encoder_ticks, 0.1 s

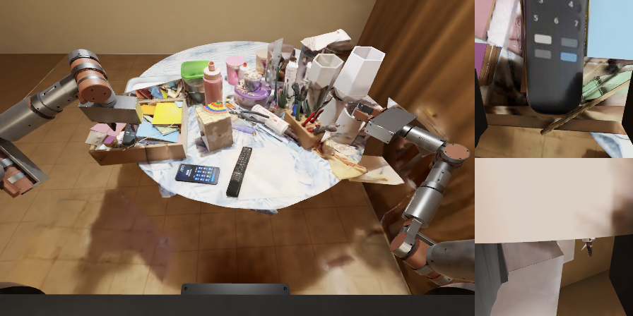R joints -80 80 143 -89 78 79 107, 748 -461 169, 81 56 -15, -57 82 1, 43. L joints -135 -61 138 -107 -35 115 -65, 669 387 161, 27 19 -94, 12 -98 -16, 56. Torso joints 491. Base. Head 0 54. Camera 153 1 662, 61 -1 -80, 0 -100 1
1134,2953,3680,1038,2934,2953,3261,43,514,1358,3614,825,1650,3353,1303,56,491,0,0,2048,2048,2666

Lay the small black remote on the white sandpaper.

1124,2946,3692,1017,2945,2970,3278,41,519,1356,3630,830,1660,3351,1308,54,491,0,0,2048,2048,2665
